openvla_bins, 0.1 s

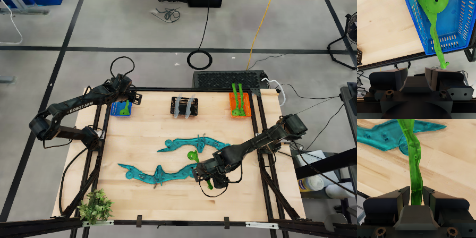R 132 271 911, -24 58 78, 91 -14 38, 17. L -258 -134 1044, 21 -18 96, -94 -32 14, 31. Camera 1035, 1 -42 -91

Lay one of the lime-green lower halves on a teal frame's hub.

132 134 131 136 128 118 0 122 123 135 121 123 117 103
